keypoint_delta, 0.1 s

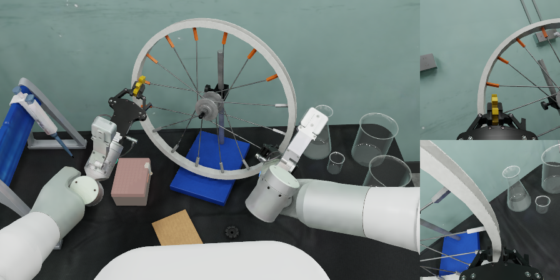R 138 729 621, 20 53 82, 83 36 -43, 14. L -182 619 726, 40 -43 81, 90 32 -28, 9. Camera 890, -2 74 67, 100 3 0

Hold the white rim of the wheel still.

R490528497504498498478493510 L501500500492496501508502496
